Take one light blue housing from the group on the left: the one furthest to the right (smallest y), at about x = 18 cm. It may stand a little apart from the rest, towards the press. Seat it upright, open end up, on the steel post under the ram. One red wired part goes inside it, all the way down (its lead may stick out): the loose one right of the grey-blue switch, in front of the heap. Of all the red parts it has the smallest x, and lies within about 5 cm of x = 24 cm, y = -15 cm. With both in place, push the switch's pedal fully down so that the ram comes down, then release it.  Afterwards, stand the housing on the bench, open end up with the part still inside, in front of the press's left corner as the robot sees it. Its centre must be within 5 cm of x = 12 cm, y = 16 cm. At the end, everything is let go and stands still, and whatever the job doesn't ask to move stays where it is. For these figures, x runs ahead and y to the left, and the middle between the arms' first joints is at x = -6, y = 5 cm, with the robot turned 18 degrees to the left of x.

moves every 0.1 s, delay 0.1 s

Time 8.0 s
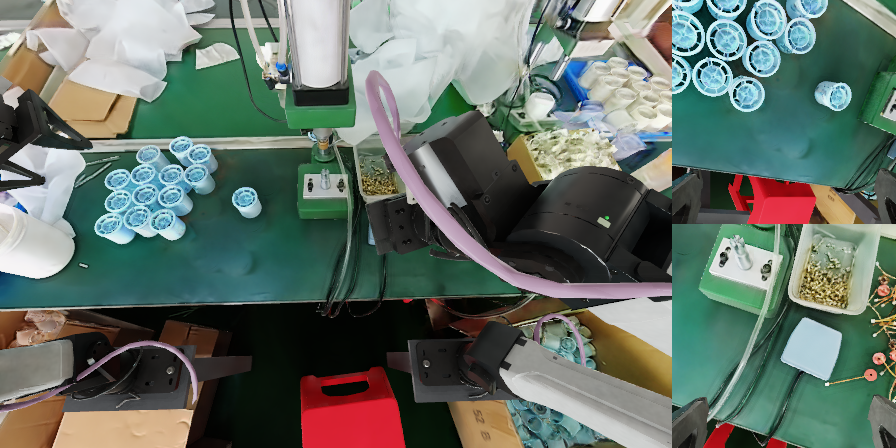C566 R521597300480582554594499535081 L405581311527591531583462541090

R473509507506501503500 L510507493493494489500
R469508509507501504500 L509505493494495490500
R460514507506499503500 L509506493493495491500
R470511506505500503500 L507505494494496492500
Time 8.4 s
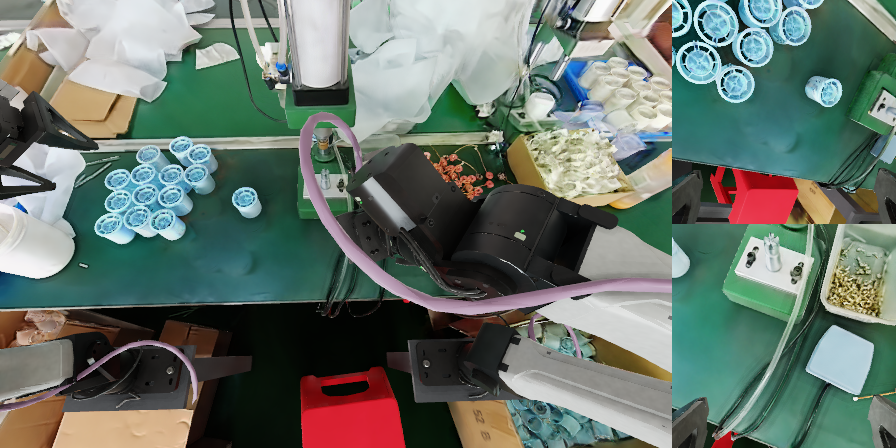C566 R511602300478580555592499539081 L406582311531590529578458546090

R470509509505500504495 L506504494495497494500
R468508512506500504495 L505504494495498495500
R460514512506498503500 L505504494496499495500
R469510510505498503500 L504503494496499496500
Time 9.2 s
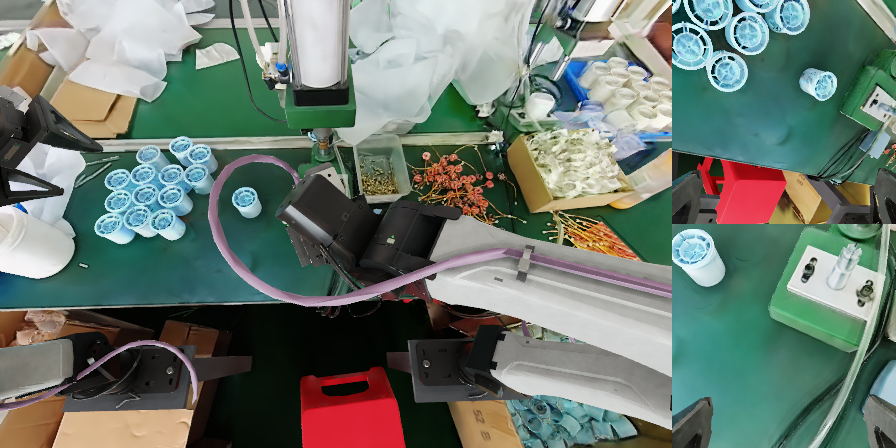C566 R493615304474579556590498544077 L408583310535590527575456550090

R465501516506498505500
R460497520507497506500
R453502523507496505500
R463501517506496504500
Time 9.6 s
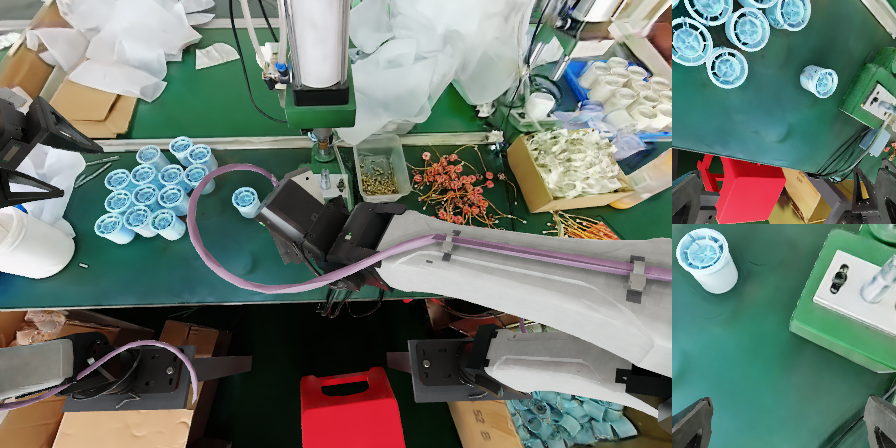C566 R484620309472577557589498546077 L408583309535590526574456550090

R464501517506496504500
R461501519506496505500
R454505523506495505500
R463503517505496504500
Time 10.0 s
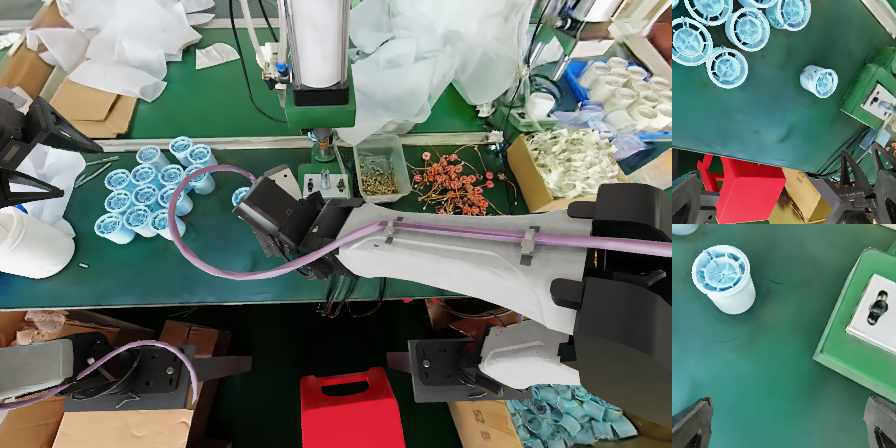C566 R474624314470576558588498548077 L408583309535590526574456550090

R466502516504496504500
R467500515504496504500
R466501516504496504500
R470503514503496503500
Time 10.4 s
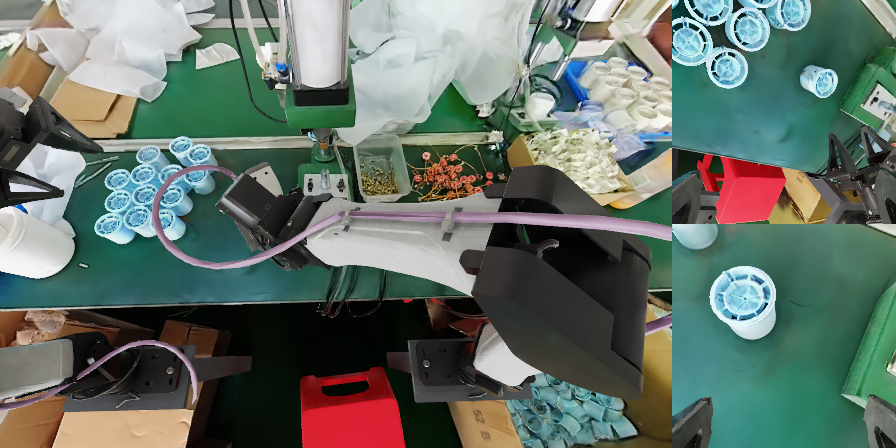C566 R466628318467574559586498551077 L408583309535590526574456550090

R475502512503496502500
R481498509503497503500
R483497508503498503500
R485498508503498502500
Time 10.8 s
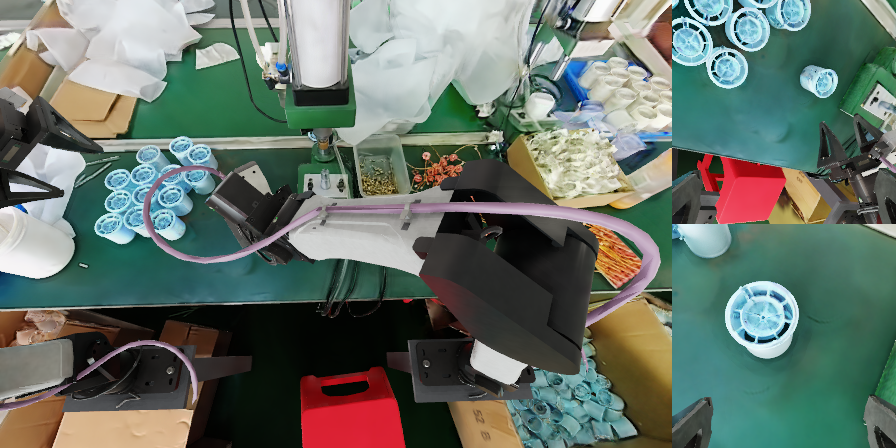C566 R462629319466573558585498553077 L408583309535590526574456550090

R484499509502498502500
R484500509502498502500
R484499508502498502500
R484499507502498502500
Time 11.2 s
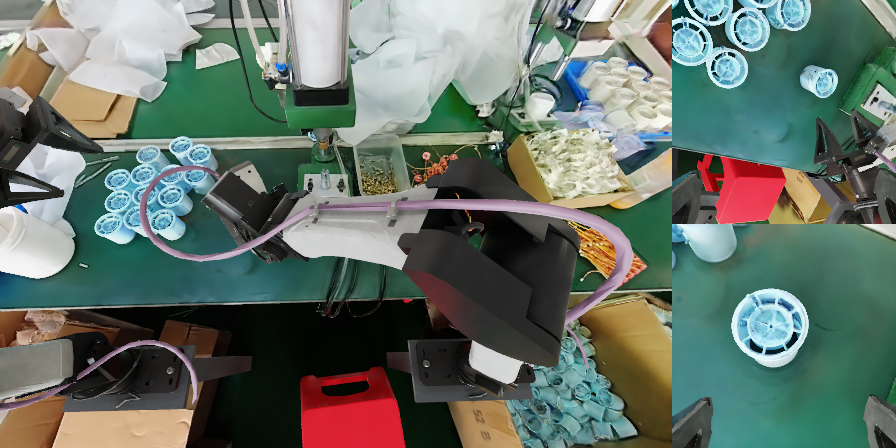C566 R459631321465573558584498554077 L408583309535590526574456550090

R486498507502498502500
R489498506502499502500
R491497505
R492496504
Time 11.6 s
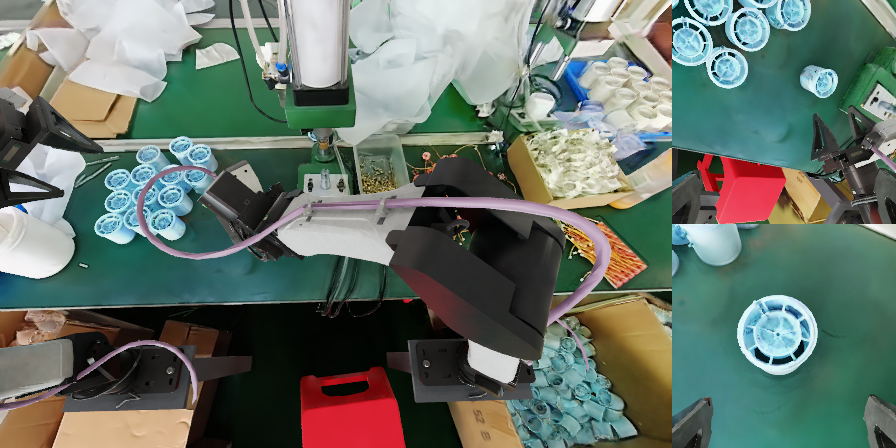C566 R458631321464573558584498554077 L408583309535590526574456550090

R492496504
R492496504
R493497504
R496498503
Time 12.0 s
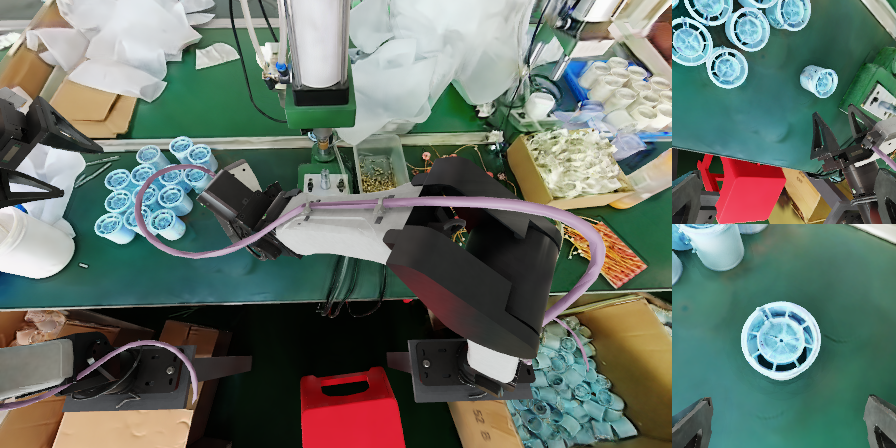C566 R456631322463572559584498554077 L408583309535590526574456550090

R499499501
hold
hold
hold
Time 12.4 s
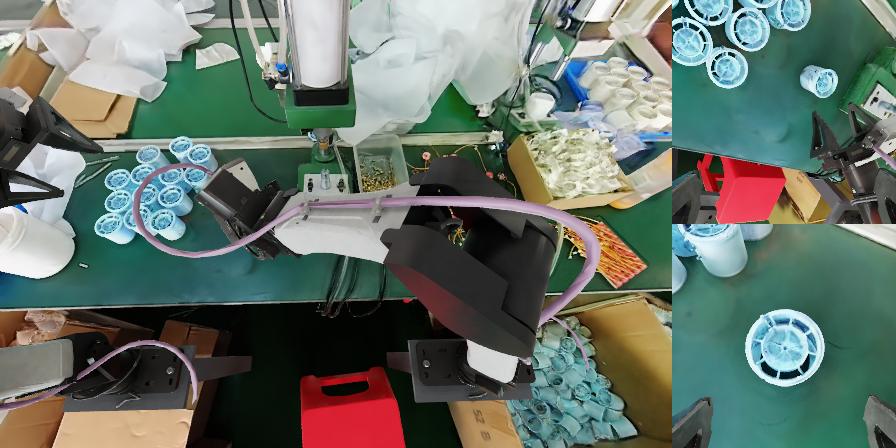C566 R455630322463571559584499555077 L408583309535590526574456550090

R496509507
R491516512
R491516511
R492516511
R493511512
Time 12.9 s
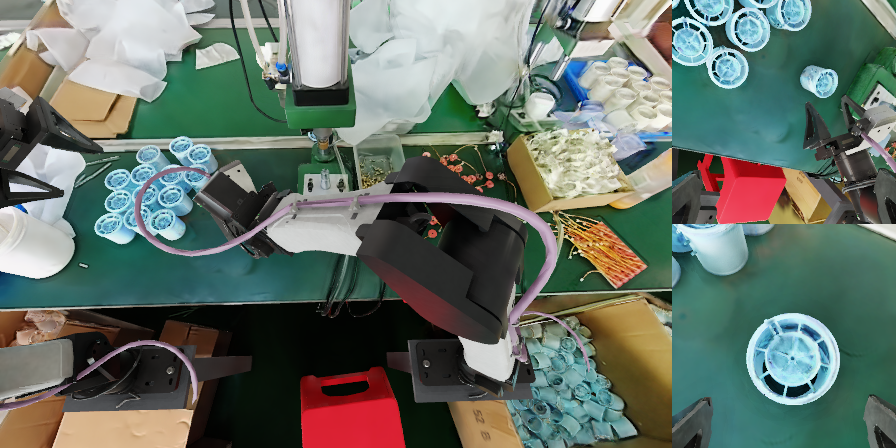C566 R453636325464572559584497555077 L408583309535590526575456550090

R490509513
R492509511
R495507506
R496506505
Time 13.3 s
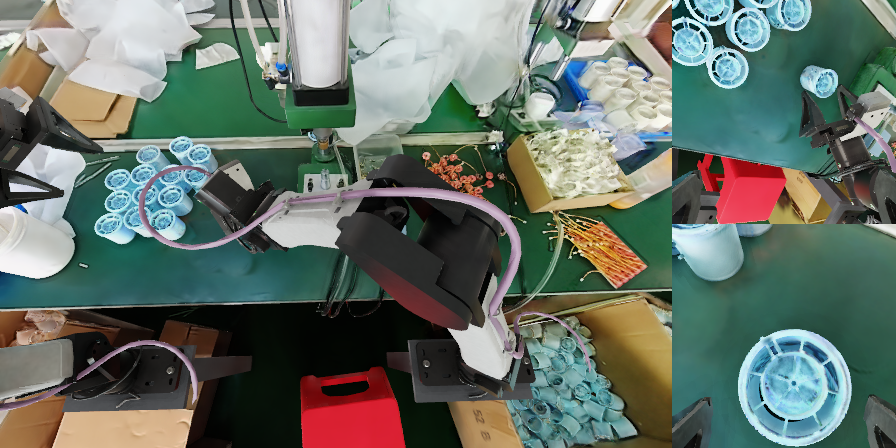C566 R450639328463572559584497555077 L408583309535590526575456550090

R496505505
R496505506
R497507507
R497507507
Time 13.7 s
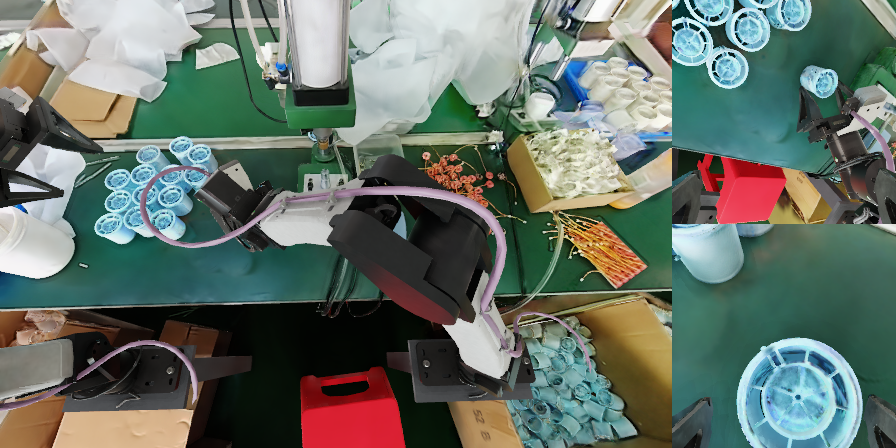C566 R449641329463571560584498555077 L408583309535590526575456550090

R497506506
R498504503
R498502501
hold
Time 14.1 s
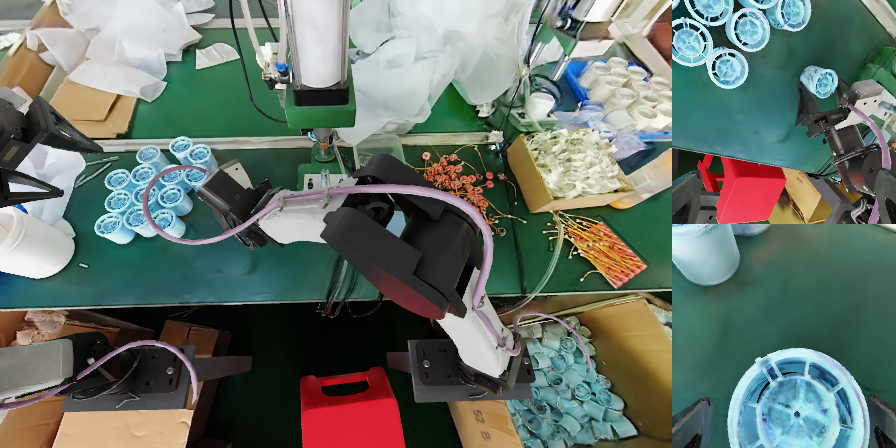C566 R449642331463571560584498555077 L408583309535590526575456550090

hold
hold
hold
hold
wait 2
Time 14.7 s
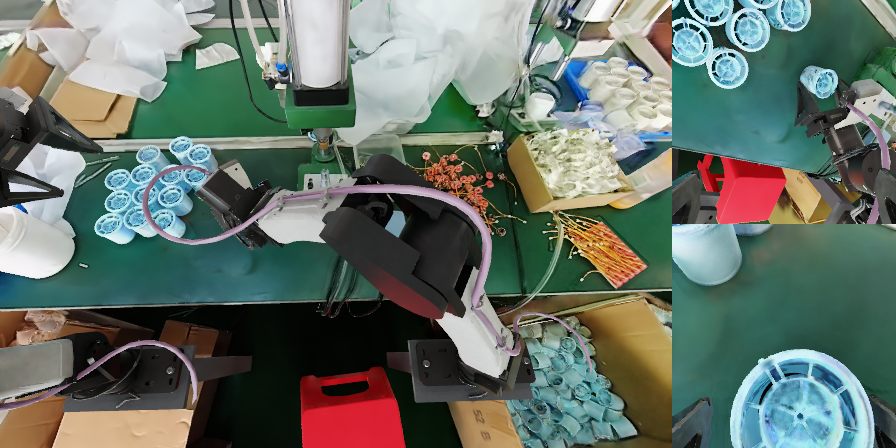C566 R448642331463572559583498555077 L408583309535590526575456550090

hold
hold
R501500501500500500493
R501500501500500500493
R501500501500500500486
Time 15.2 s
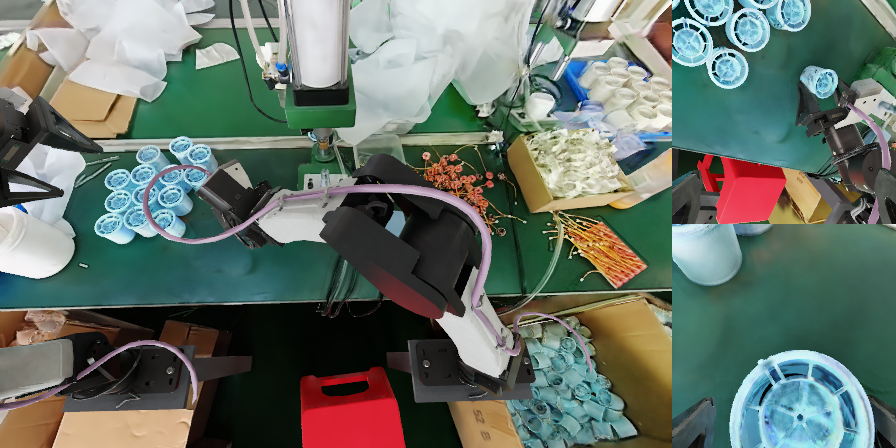C566 R448642331463572559583498555070 L408583309535590526575456550090

R500500500500500500486
R500500499500500500486
R500500499500500500486
R500500499500500500486
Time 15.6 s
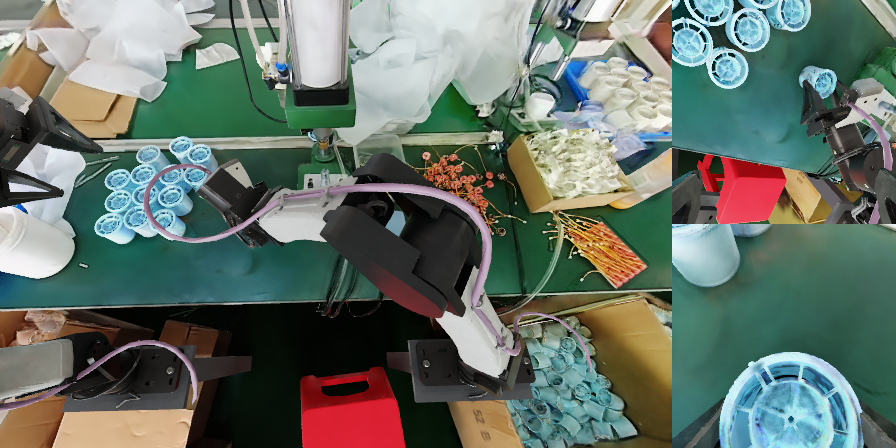C566 R448642331463572559584499555052 L408583309535590526575456550090

R500500499500500500486
R500500499500500500493
R500501499500500500493
R503489495500500500493 L502502500499497497500
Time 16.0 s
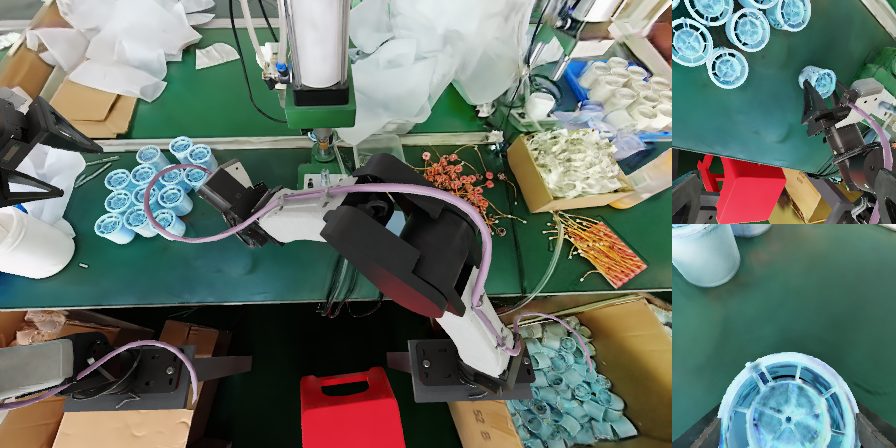C566 R448642331463572559584499555052 L408583309535590526575456550090

R505477492 L504503499497495494500
R506463487502500504490 L508507498495492489500
R508450484503501509490 L512510497493489485500
R505452485503501509490 L512510497493491486500
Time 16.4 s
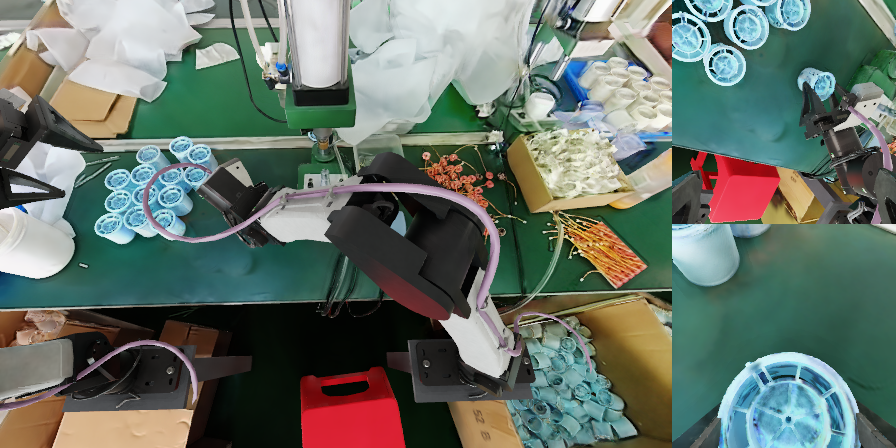C566 R451638329462571559584499555052 L409584309538589525569454556090

R496455486506502516490 L514510498493489484500
R491462486507502522490 L515509499492488481500
R492466484508503526490 L517512498490486478500
R489459486509503529490 L518511498490485477500
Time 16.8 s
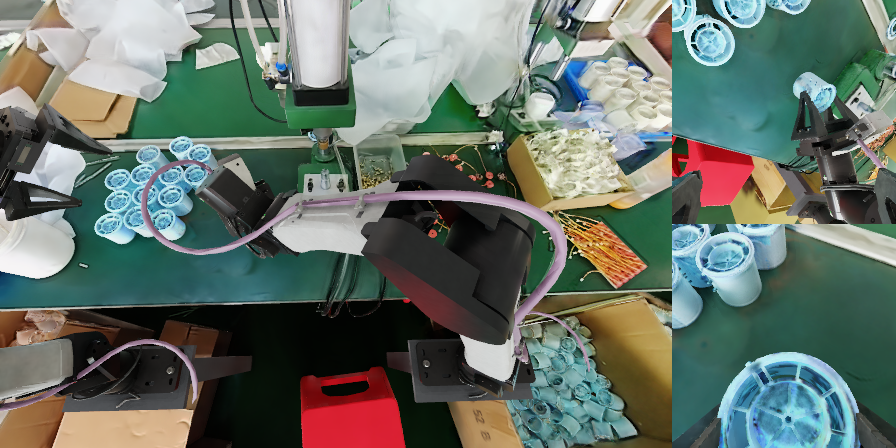C566 R450631324453563562583508555052 L412587309548585524556450566090

R484448490511504533490 L520511499490484477500
R483441492513504536490 L520511499490484477500
R484440491513505537490 L519509500491484477500
R486442491512504536490 L518506500492484477500
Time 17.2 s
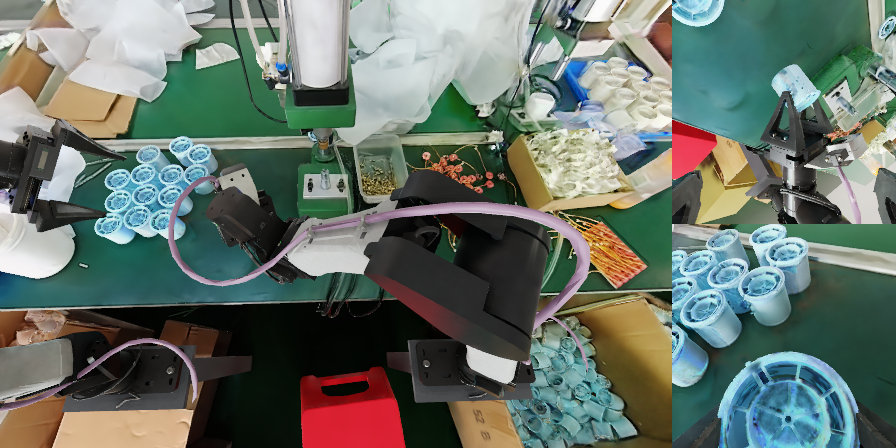C566 R446625321440544567580524555052 L416592308560577523535449579090

R490449494509504529490 L514501500495488482500
R493453495508504526490 L513499500496489484500
R496461494507504523490 L513499500496490485500
R498468492506503521490 L513501498496490485500
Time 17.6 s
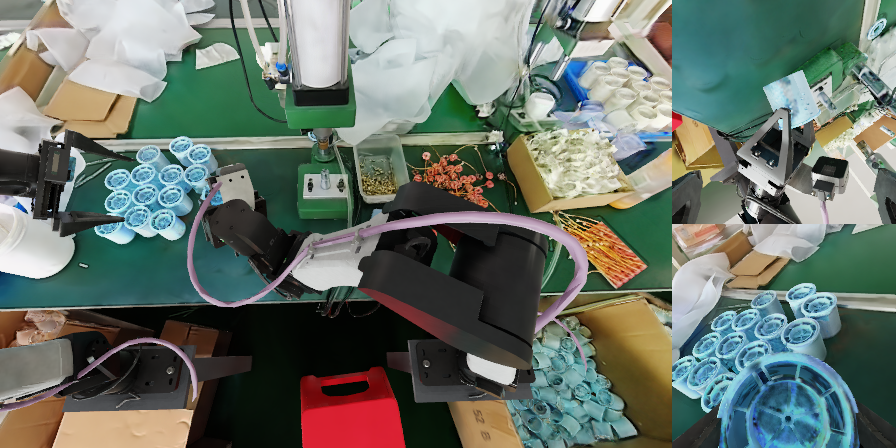C566 R443614319434524571574537556052 L419594309567570526519450585090

R498476492505502517490 L511500498496492487500
R499483494503502514490 L510500498497492487500
R501489495502502511490 L510500499496491487500
R501491494502502510490 L511502497495491486500
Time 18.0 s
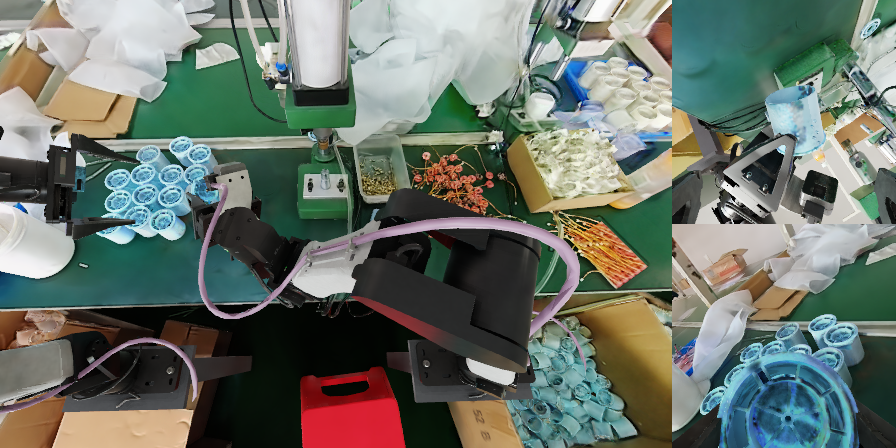C566 R441607318432511572568545558052 L421595309571565528508453588090

R502494494501502508490 L510500498496492487500
R502497494501501506490 L510499498497493488500
R503499495500501504490 L509499498497493488500
R503500496 L508498498498495490500
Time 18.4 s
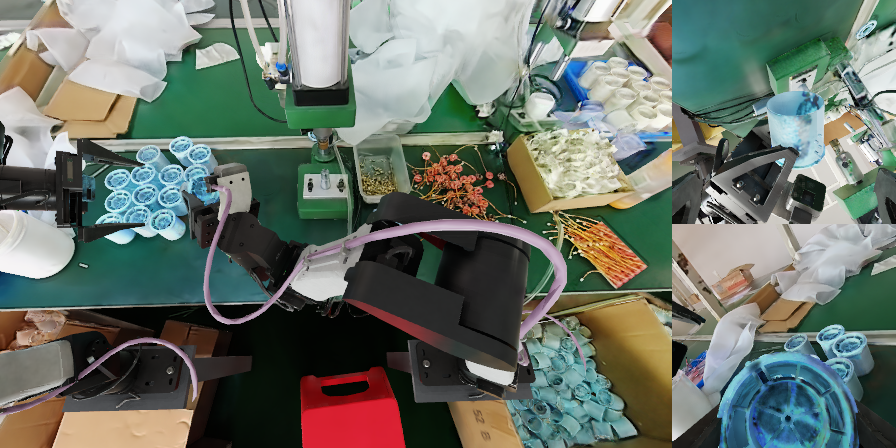C566 R441605317432505573566547558052 L422596309574560531498456590090

R503502496 L506498498499497492500
R503503496 L505497498500498494500
R502503497 L505498497500499494500
R501501498 L505498496499499495500
